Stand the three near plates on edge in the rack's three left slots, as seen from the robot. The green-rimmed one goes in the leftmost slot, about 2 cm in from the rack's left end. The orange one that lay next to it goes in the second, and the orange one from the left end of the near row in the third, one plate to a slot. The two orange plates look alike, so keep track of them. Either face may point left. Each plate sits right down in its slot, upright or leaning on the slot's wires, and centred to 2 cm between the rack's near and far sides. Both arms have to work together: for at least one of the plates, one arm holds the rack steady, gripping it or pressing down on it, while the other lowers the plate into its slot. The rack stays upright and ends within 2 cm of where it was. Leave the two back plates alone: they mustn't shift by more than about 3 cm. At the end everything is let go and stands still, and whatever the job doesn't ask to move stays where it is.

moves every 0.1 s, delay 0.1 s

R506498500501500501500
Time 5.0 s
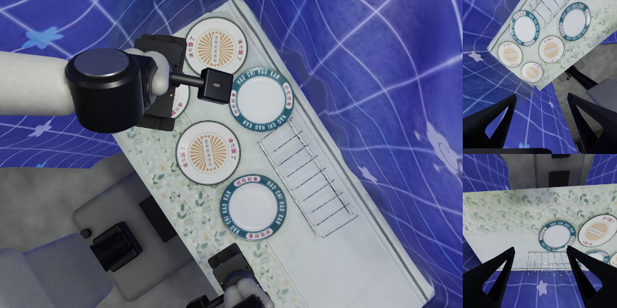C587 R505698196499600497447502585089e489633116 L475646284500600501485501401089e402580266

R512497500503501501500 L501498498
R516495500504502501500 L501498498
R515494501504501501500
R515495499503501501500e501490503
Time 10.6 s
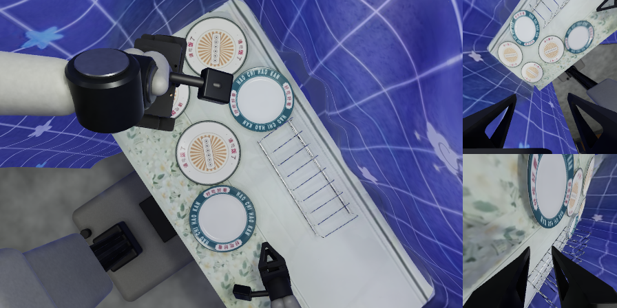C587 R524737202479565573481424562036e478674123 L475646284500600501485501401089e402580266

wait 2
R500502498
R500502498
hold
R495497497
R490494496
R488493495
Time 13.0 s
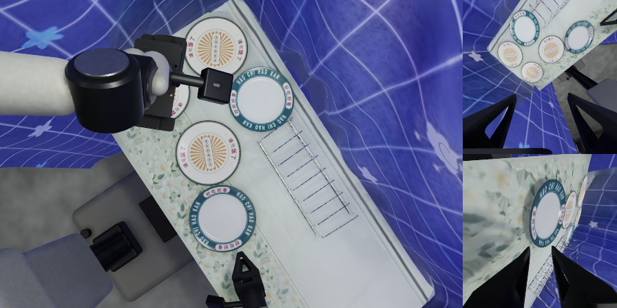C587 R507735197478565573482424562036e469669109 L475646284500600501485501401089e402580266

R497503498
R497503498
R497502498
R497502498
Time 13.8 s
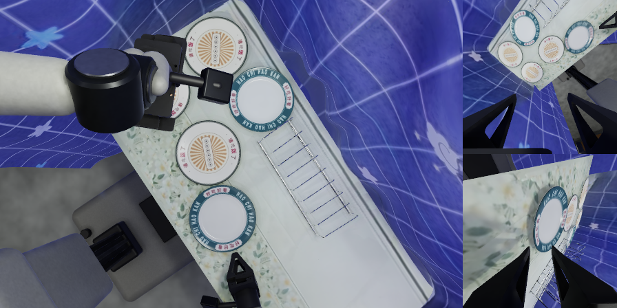C587 R504737196478565573482424562036e466669108 L475646284500600501485501401089e402580266

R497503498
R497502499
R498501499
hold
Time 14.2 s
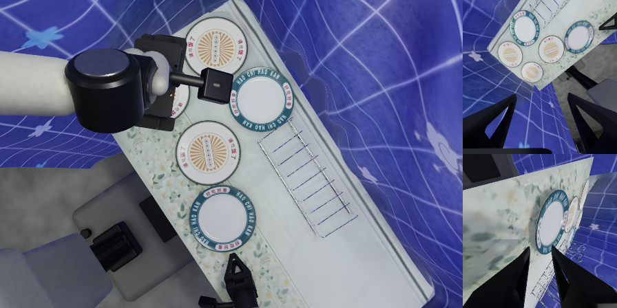C587 R503738195478565573482424562036e465670108 L475646284500600501485501401089e402580266

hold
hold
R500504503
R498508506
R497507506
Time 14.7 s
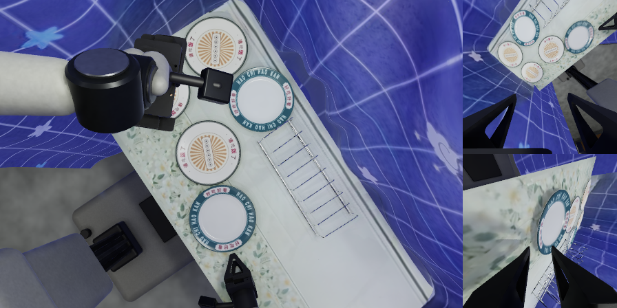C587 R502739195478565572481424563036e465670108 L475646284500600501485501401089e402580266

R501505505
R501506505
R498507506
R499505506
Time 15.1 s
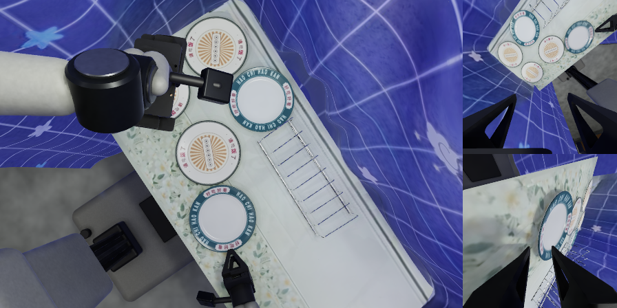C587 R501742197478565572481424563036e465672109 L475646284500600501485501401089e402580266

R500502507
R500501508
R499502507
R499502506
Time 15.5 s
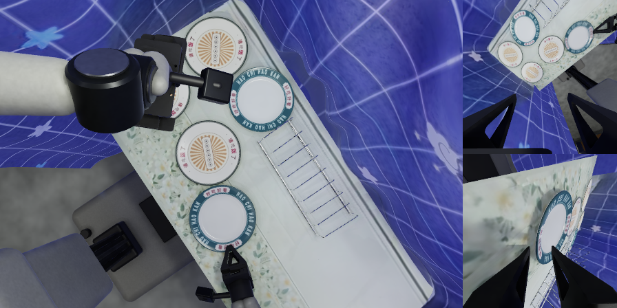C587 R501743200478564573482424562036e464674110 L475646284500600501485501401089e402580266

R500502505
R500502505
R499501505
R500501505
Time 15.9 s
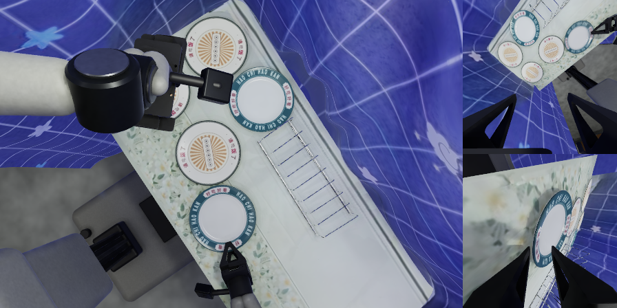C587 R500743201478565573482424562036e464675111 L475646284500600501485501401089e402580266

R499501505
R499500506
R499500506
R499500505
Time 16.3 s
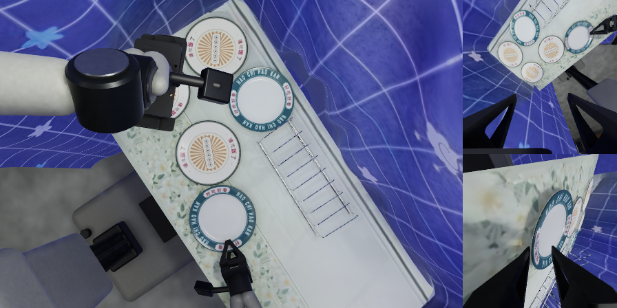C587 R500743203478565573482424562036e464675112 L475646284500600501485501401089e402580266

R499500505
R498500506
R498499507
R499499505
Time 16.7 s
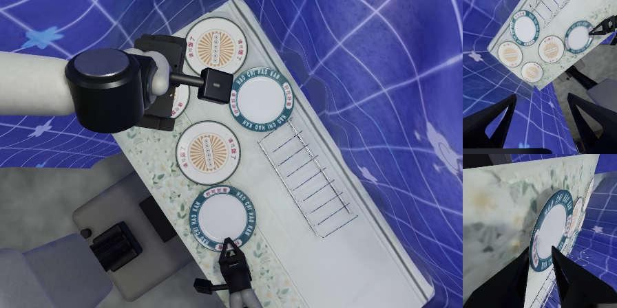C587 R499744204479565573482424563036e464676112 L475646284500600501485501401089e402580266

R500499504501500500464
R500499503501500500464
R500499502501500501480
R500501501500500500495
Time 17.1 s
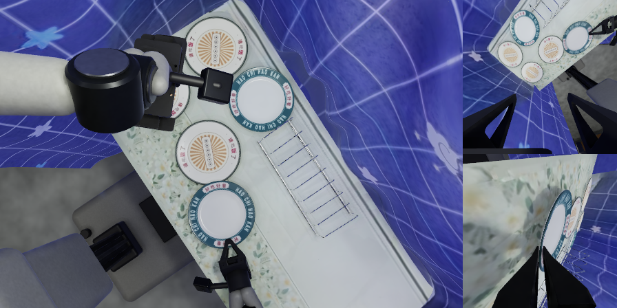C587 R499743205478564574482423561006e464676113 L475646284500600501485501401089e402580266

R499501501500500500495
R498502500499500500495
R499502499
R500502499
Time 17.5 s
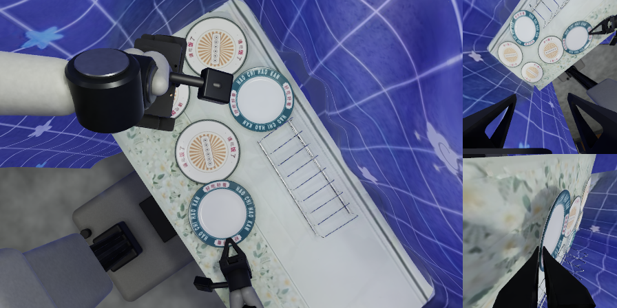C587 R500742206479564574481423561006e465677113 L475646284500600501485501401089e402580266

hold
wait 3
R501495498
R502489497
R503486495
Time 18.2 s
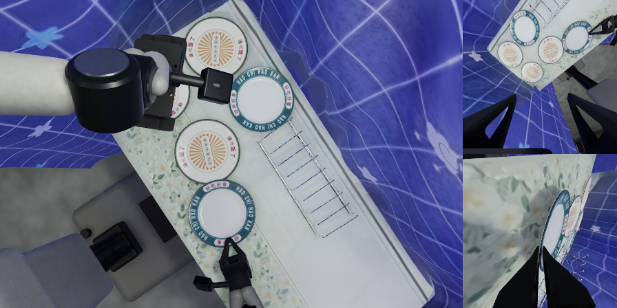C587 R500742206479564574482423562006e465676113 L475646284500600501485501401089e402580266

R504485496
R503485496
R503485496
R503484501
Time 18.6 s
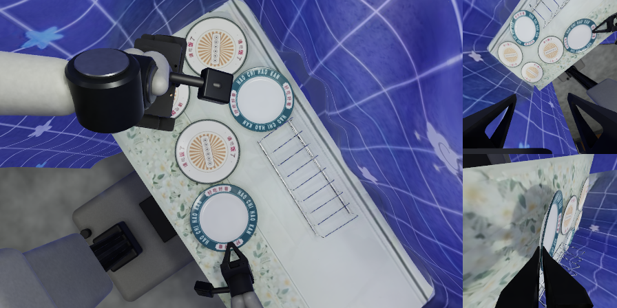C587 R501737204479566572481425563004e466672110 L475646284500600501485501401089e402580266

R503481507
R504479509
R506479508
R507479509
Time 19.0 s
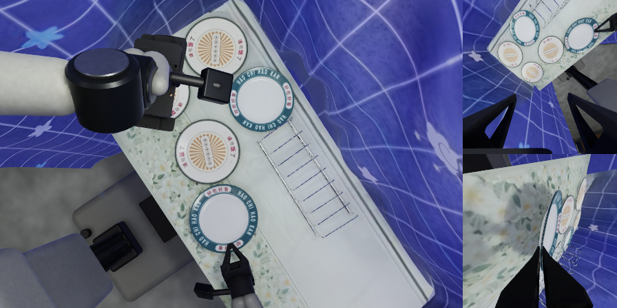C587 R501733204478566572483425564003e467669109 L475646284500600501485501401089e402580266

R507479509
R506478509503500500498
R505481508
R506482509
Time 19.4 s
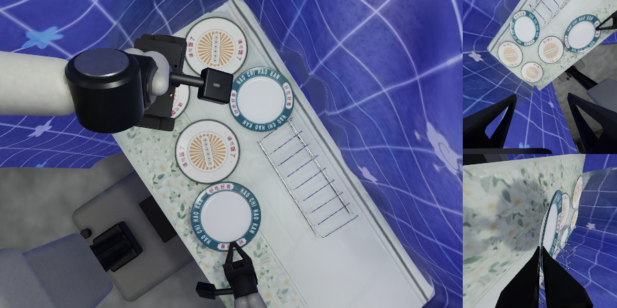C587 R503728206478566572483425564003e470667109 L475646284500600501485501401089e402580266

R507482511
R507480513503499499498
R505481513
R505480513
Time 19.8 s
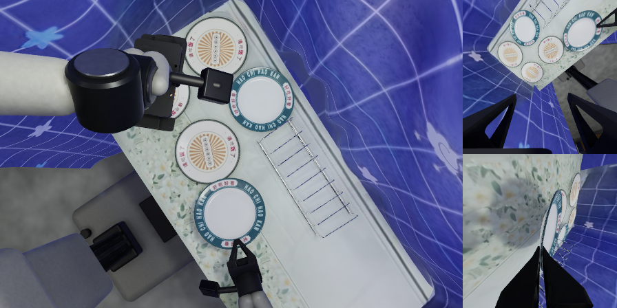C587 R505724209479566572482425564003e472665110 L475646284500600501485501401089e402580266

R506480513
R506480513
R505483511
R506483511
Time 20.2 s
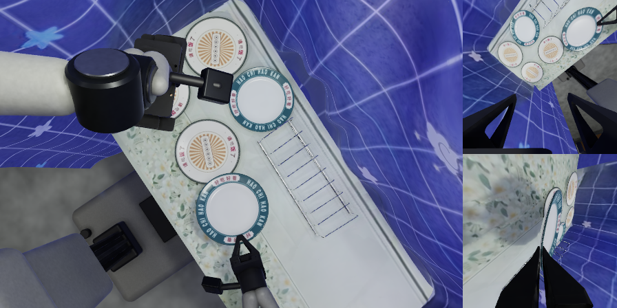C587 R507719212478566572481425564003e475664111 L475646284500600501485501401089e402580266

R505483513
R507482514
R508481514
R508481514
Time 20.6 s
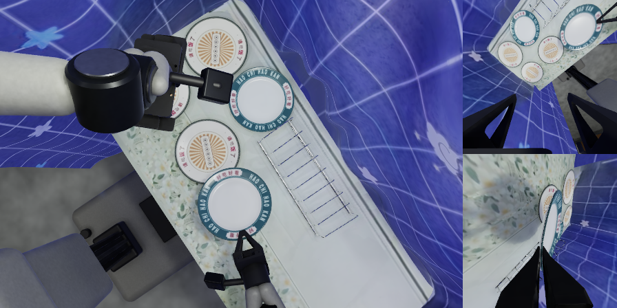C587 R508715216478566572481425564003e477663113 L475646284500600501485501401089e402580266

R507481514502500500498
R508481514
R507483512
R506483512501500498498
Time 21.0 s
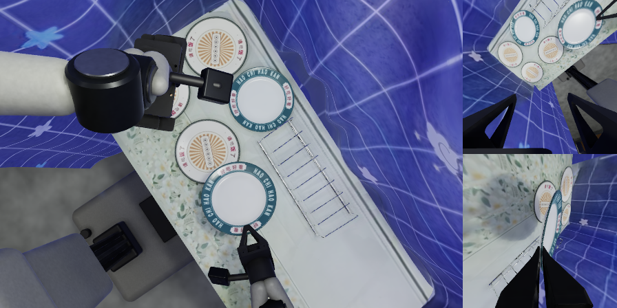C587 R511711219478567571481426564003e480662115 L475646284500600501485501401089e402580266

R505483512499500498498
R506481514499499497498
R505479515500499497498
R505480515500499497498
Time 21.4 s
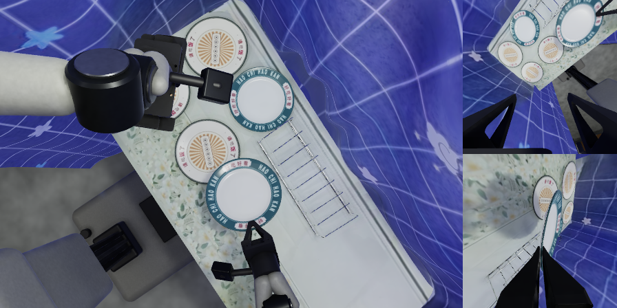C587 R514708222481572567479430568003e483660117 L475646284500600501485501401089e402580266

R505481514499499497498
R505480515499499498498
R505482512
R506483512500500498498
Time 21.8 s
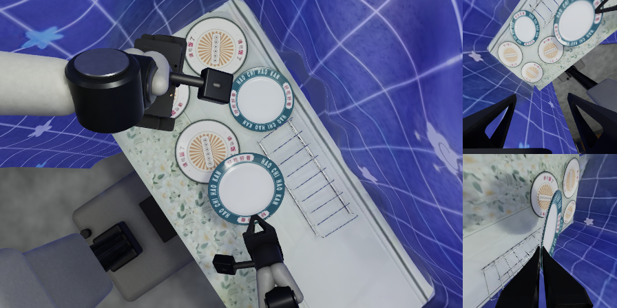C587 R515704226483576563475435572003e486658120 L475646284500600501485501401089e402580266

R505484513499500497498
R505481515499499497498
R506480516499499497498
R506482515499499497498
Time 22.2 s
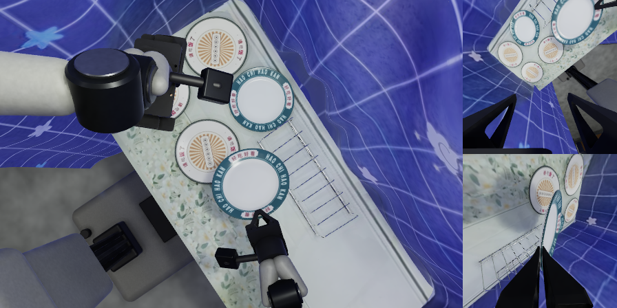C587 R517701229486580559473440575003e489656124 L475646284500600501485501401089e402580266

R506481515499499498498
R506482515499499498498
R504484513
R503484513501499498498
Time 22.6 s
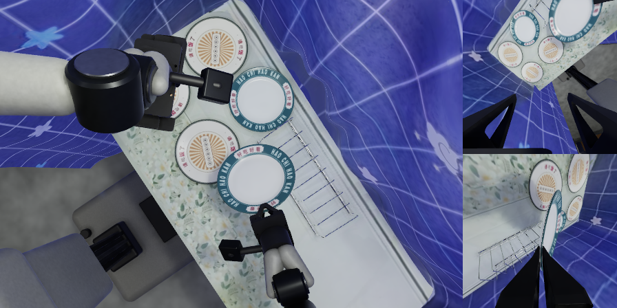C587 R520697233488583554470445578003e492655129 L475646284500600501485501401089e402580266

R504486513498499498498
R505483516498499497498
R506480517499499497498
R505481516499499497498
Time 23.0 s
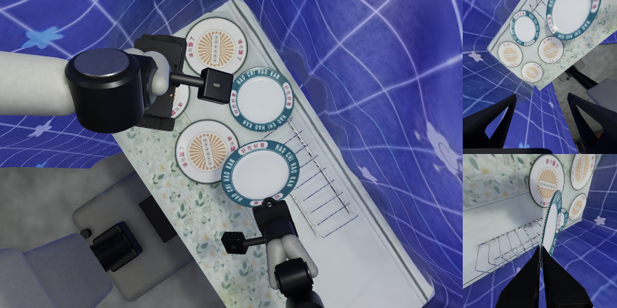C587 R522694237491587549467451581003e495653133 L475646284500600501485501401089e402580266

R505483515499499497498
R504483516499499498498
R505483516499499498498
R505483516499498497498
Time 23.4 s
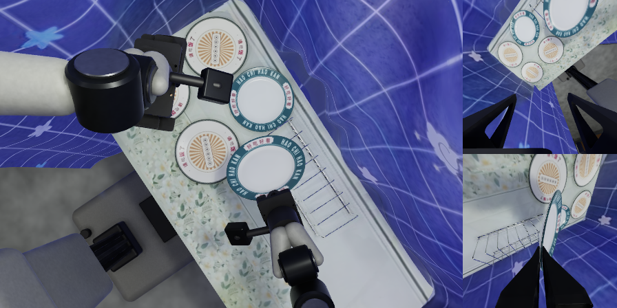C587 R525691240495590543465458584003e497651139 L475646284500600501485501401089e402580266

R504483516498498497498
R504484516498498497498
R504483517498498497498
R504483517498498497498
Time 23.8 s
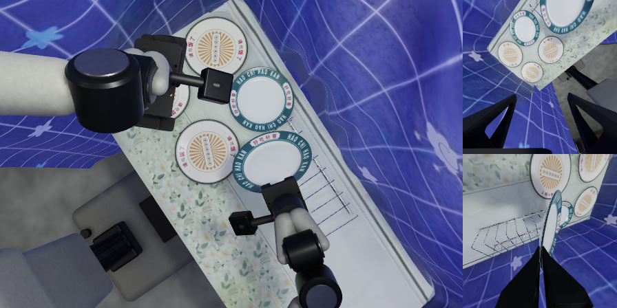C587 R527688245498593536463466586003e500649145 L475646284500600501485501401089e402580266

R501486513
R501486513500498497498
R503488513497499496498e505482515
R504486517496498496498e505477519
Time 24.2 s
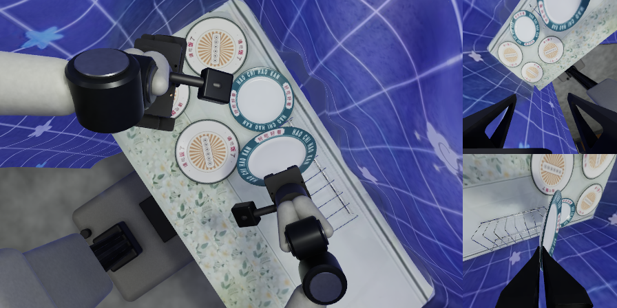C587 R529685248502595531461472588003e501646151 L475646284500600501485501401089e402580266

R507481517498498496498
R507481516499499496498
R502487513499498497498
R501490512498498497498e501478514
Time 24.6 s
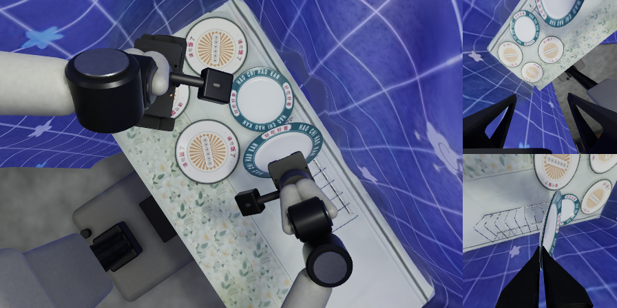C587 R532682252506597524460480589003e502639158 L475646284500600501485501401089e402580266

R502491512497498496498e500474515
R504485514498499496498
R503483515499498496498
R500489512499498497498
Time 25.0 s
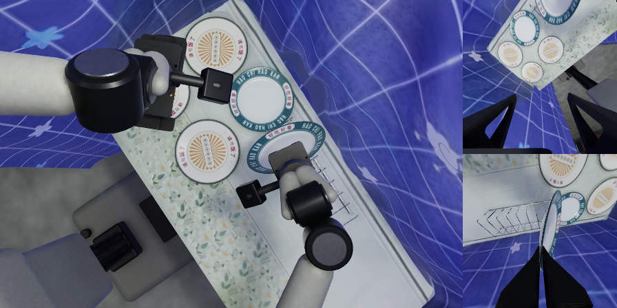C587 R533681255511598517458489590003e502633164 L475646284500600501485501401089e402580266

R501492510499498498498e498481512
R501493509499498498498e497477512
R501488510
R499487512501498498498
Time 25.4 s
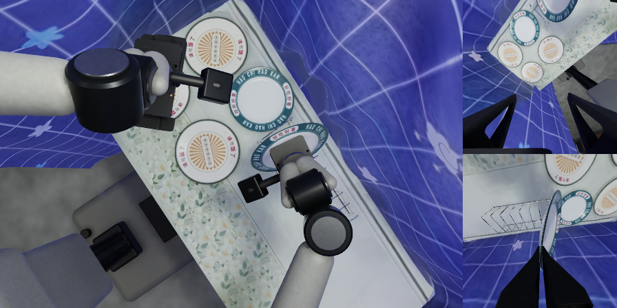C587 R535681256514598511457496590003e502628169 L475646284500600501485501401089e402580266

R497491511499498498498
R498493510497498497498e495484515
R499492510497498497498e494480516
R499490512498498497498
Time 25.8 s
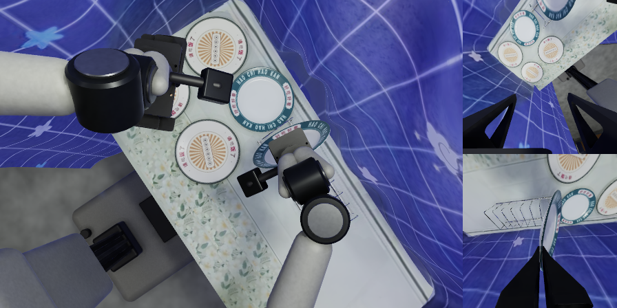C587 R535680257518598505457503590003e501624173 L475646284500600501485501401089e402580266

R498489513499498497498
R497492510499498498498
R497495508497498497498e492484514
R496496506494498495498e490481517
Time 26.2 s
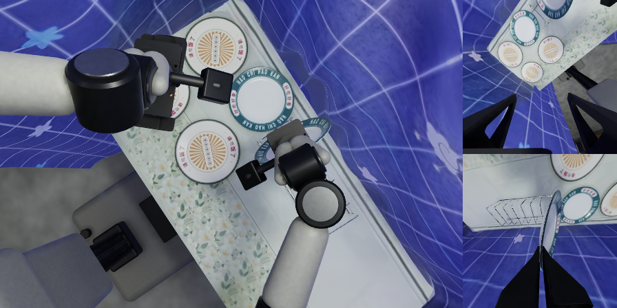C587 R535679259522598500456510589003e499621178 L475646284500600501485501401089e402580266

R493493510494497494498
R491491513497497496498
R494494509
R498498504e496492505
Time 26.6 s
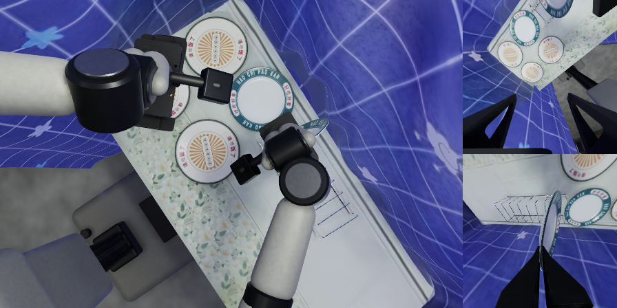C587 R533678261529596492454521586003e496616183 L475646284500600501485501401089e402580266

R501497502e496492503
R498495506
R495494509503499501498
R496497506
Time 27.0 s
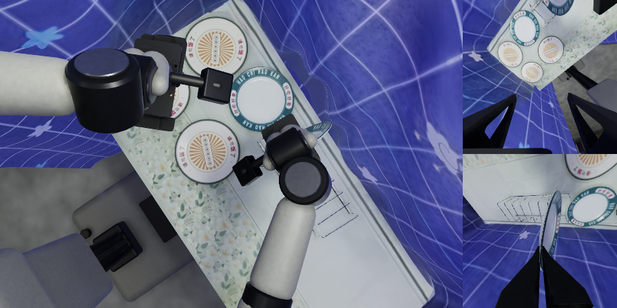C587 R535678260530595490455523587003e495615184 L475646284500600501485501401089e402580266

R499498503
hold
hold
hold
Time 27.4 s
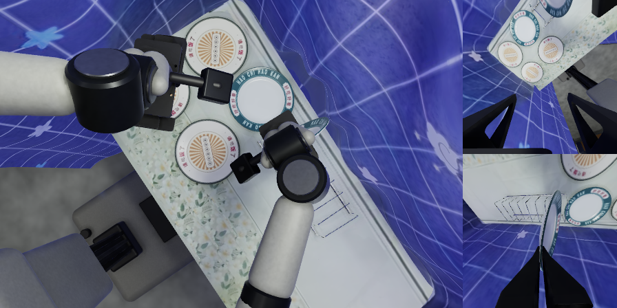C587 R534678261529595492455521587003e495615185 L475646284500600501485501401089e402580266

hold
R498506502499500499498
R497511504499500497498
R496515506499500496498
R496515506499500496498e495498507
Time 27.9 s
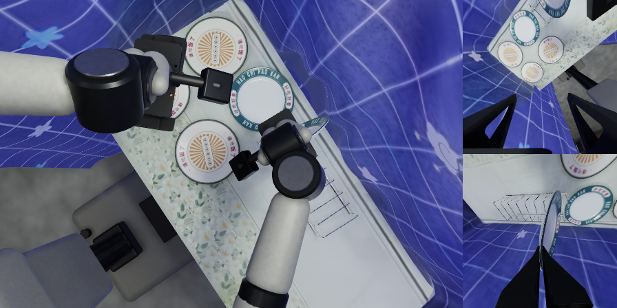C587 R534679263532595492456522587003e494615186 L475646284500600501485501401089e402580266

R495516505498500496498e494498509
R497513506498501495498
R499506506500501495498
R498511503499500496498
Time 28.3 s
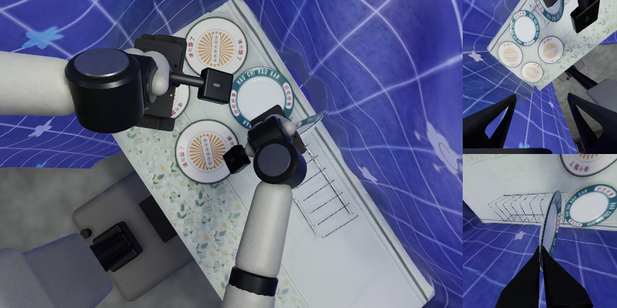C587 R531685265536593490458526587003e493615188 L475646284500600501485501401089e402580266

R497515502499500496498
R497515503499500496498
R495517503499499496498e497503505
R496517503499500496498e496502506
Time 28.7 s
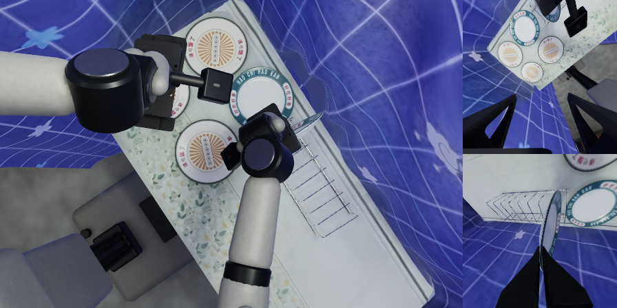C587 R531689266541591489460529587003e493617189 L475646284500600501485501401089e402580266

R496515503499500495498
R498510504500500495498
R498513501499500496498
R497514501500500497498
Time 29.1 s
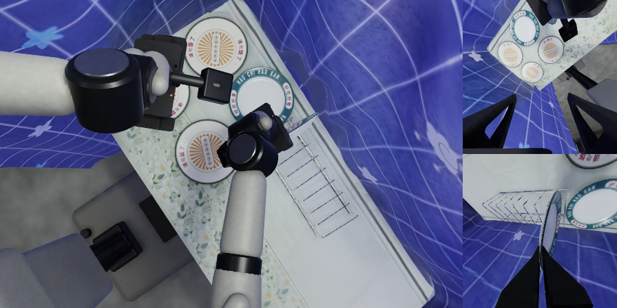C587 R530694267546588488462532587003e492618191 L475646284500600501485501401089e402580266

R497515501500499497498
R498514500
R498512500499500498498
R498510500500500497498
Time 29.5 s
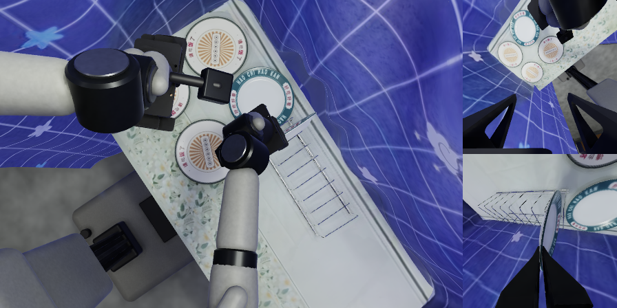C587 R529699268549586488463533587003e492620192 L475646284500600501485501401089e402580266

R498510500
R499509499499500498498
R500508499
R499506500500500498498
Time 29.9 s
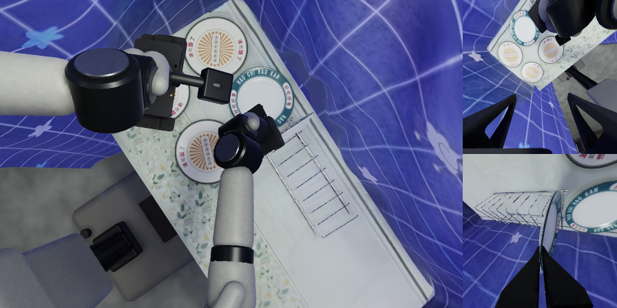C587 R528702269551585489464533587003e491622192 L475646284500600501485501401089e402580266

R501506499
R501506498
R500507498500500498498
R500507498
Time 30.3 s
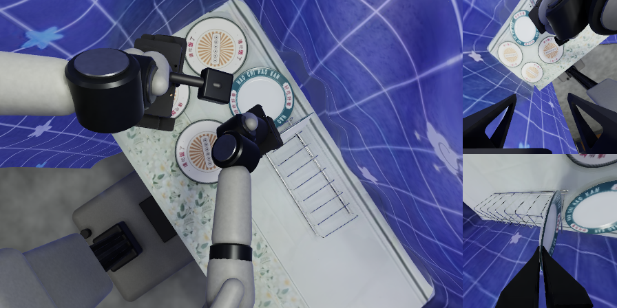C587 R528703269553584488465534587003e491623193 L475646284500600501485501401089e402580266

R499508499
R500507499
R499507499500500498498
R500507499
